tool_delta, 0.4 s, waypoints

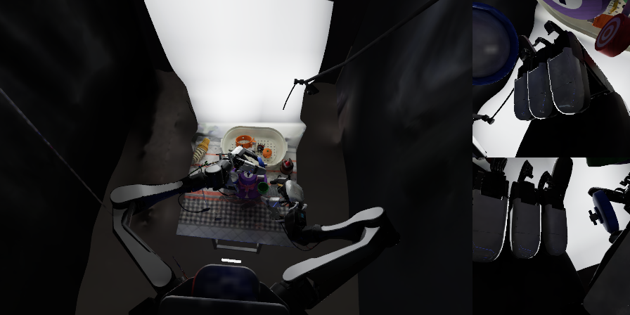R 146 1054 478, -85 18 49, -50 1 -87, 62, tips 33 116 73, 36 28 79, 22 74 7, 37 72 -7, 50 71 -23. L 103 962 541, 99 13 3, -10 50 86, 69, tips 21 -119 81, 21 -23 83, 19 -76 9, 34 -74 0, 49 -77 -18. Camera 1162, 1 86 52, 100 -1 0

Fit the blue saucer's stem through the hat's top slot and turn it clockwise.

R498503522501499501507i500500500 L500500500500500500455t500500500
